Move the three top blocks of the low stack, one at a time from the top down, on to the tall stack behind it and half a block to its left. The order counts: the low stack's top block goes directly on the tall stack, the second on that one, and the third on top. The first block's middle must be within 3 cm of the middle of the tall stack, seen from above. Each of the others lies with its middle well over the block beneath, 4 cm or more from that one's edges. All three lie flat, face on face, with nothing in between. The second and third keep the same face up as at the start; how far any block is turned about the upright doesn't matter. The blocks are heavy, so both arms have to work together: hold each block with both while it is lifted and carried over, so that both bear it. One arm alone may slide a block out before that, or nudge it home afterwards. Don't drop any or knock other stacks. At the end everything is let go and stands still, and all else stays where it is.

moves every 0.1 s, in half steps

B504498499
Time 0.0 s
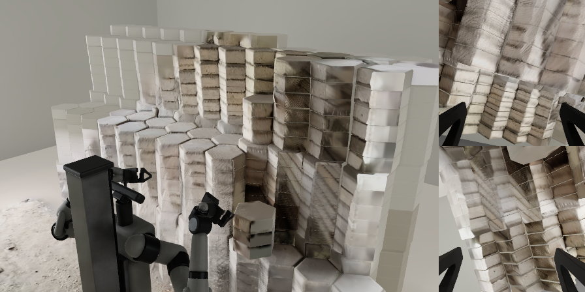C520 R508695600560535572434470569089e480741509 L414697682559538572419529551089e329741637

B509496499
B513494500
B516492500
B517491500
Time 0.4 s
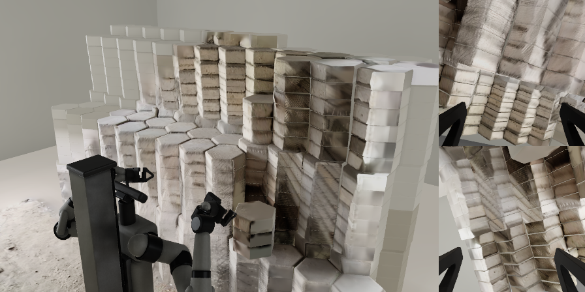C520 R511695601560535572434470569089e482741511 L416697683559538572419529551090e331741639

B517491500
B517491500
B517491500
B516491500
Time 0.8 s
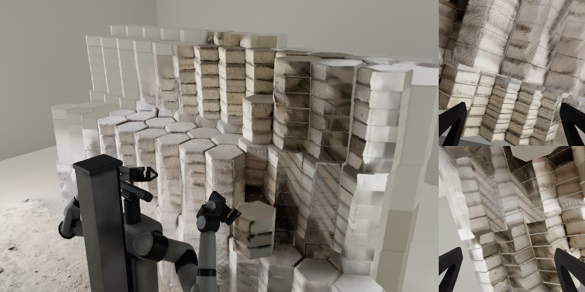C520 R516695604560535572434470569089e487741513 L421697685559538572419529551090e336741641

B516491500
B516491499
B517491500
B517492500
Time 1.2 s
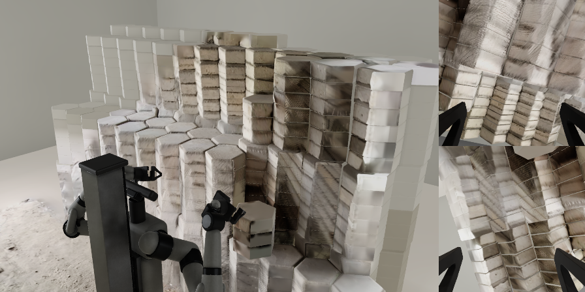C520 R520695605560535572434470569089e492741514 L425697687559538572419529551090e340741642

B517492500
B517492500
B517491500
B517491500
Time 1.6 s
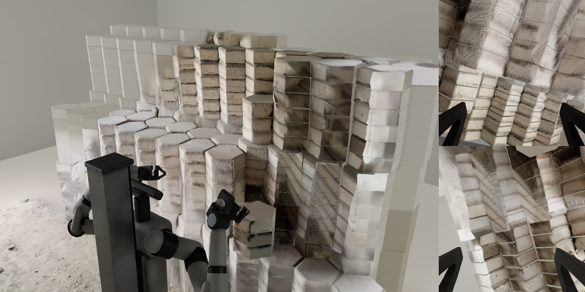C520 R524695607560535572434470569089e496741517 L430697689559538572419529551090e345741645

B517491500
B517491500
B516491500
B516491500
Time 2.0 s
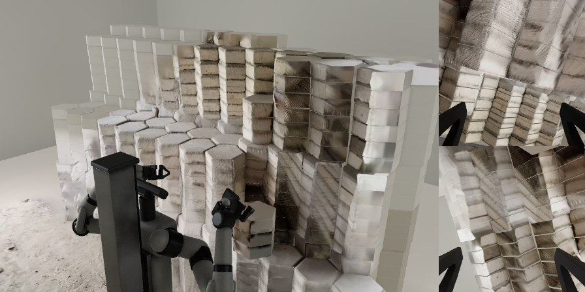C520 R528695609560535572434470569089e500741518 L434697691559538572419529551090e349741646

B516491500
B517491500
B517491500
B517491499
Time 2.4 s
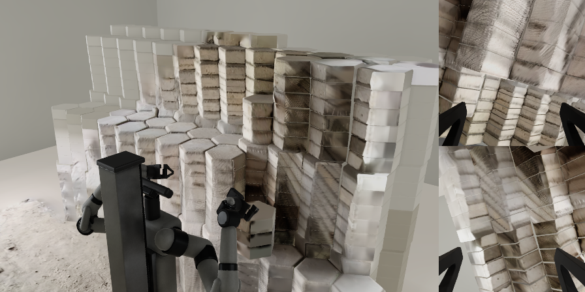C520 R533695611560535572434470569089e505741520 L439697693559538572419529551090e354741648

B517491500
B517492500
B517492500
B517492500
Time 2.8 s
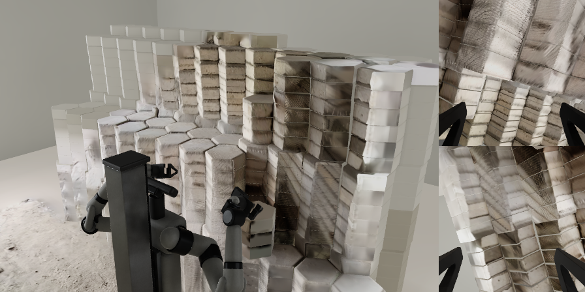C520 R537695613560535572434470569089e509741522 L443697694559538572419529551090e357741650

B516491500
B516491500
B516491500
B517491500
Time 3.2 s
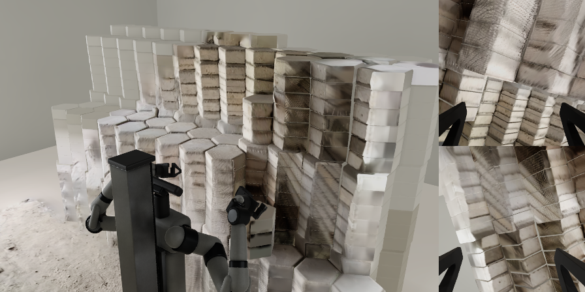C520 R541695615560535572434470569089e513741524 L447697696559538572419529551090e362741652

B517491500
B517491500
B517491500
B517491500
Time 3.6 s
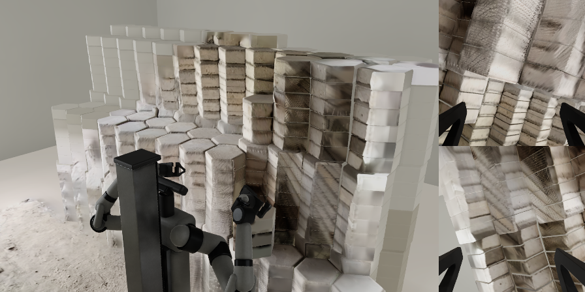C520 R547695617560535572434470569089e518741526 L452697698559538572419529551090e367741654

B517491500
B516491500
B512494500
B508496500
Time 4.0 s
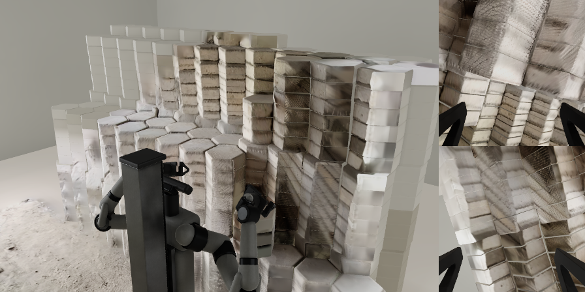C520 R551695618560535572434470569089e522741528 L456697700559538572419529551090e371741655

hold
hold
hold
hold
R490512498506494513500 L500510487489506491500
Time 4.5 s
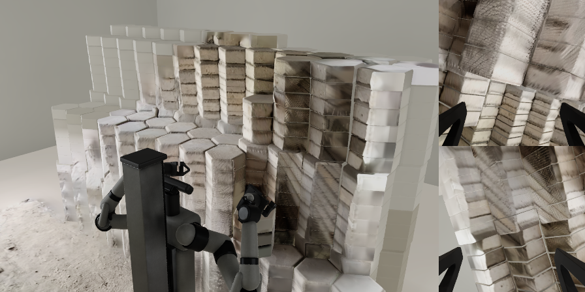C520 R551695619559535573434469569089e522742528 L457697700560538571420530551090e371742655

R478524495514488525500 L500522476476512481500
R474530494517486533500 L498528473471514475500
R475532495519486534500 L498528473471514475500e511550467
R473532496519484534500e462550508 L499528472471514478500e515550469
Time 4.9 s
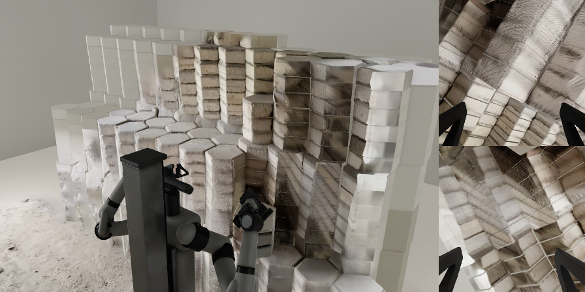C520 R545700618543537582437447557089e515749527 L457702694572540556432552551090e372749648

R474532494516486534500e461548510 L498522470473514478500
R474526494516486531500 L497524471473514478500
R474528494516486531500 L499530472472516477500
R472534495517484533500 L500528469472516477500
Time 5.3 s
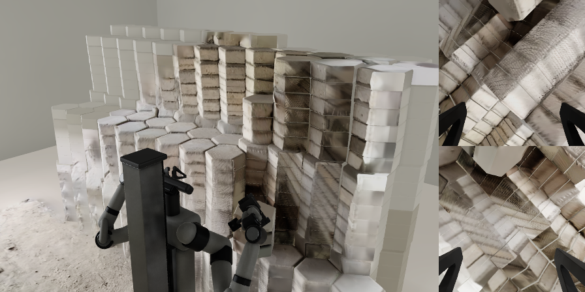C520 R541704617528535589444430545089e508756528 L456706690583537543445569547090e374756641

R471532493517484533500 L500528469472516477500
R471530493517484533500 L498528470471516478500e519536452
R471530493516484531500e448532510 L500526469471514478500e521534451
R472530495516486531500e444524506 L498524470473514478500
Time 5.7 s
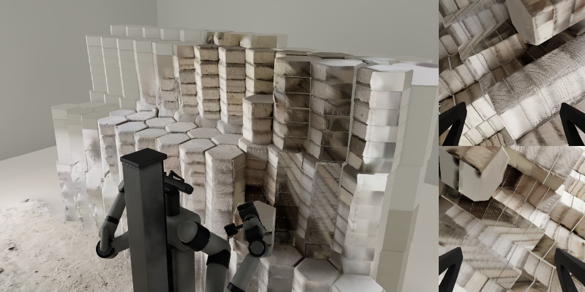C520 R535711615509527596460413528089e495762528 L456711683593528524464587535090e377762630

R472528495516486531500 L497526469472516477500
R469530495517484533500 L498526470472514477500
R469532495516484534500 L500528469471514478500
R471534493513484534500 L500532469470516481500
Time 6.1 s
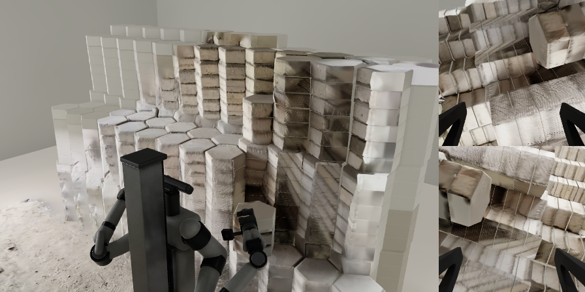C520 R529715614493514599479403513089e484760524 L456715677598515509484597519090e374761618

R475534492512482532500 L498530473472520482500
R480526498510490518500 L503524479484510487500
R486538499507492515500 L501536486487510490500
R486532502505496512500 L504532486491504492500
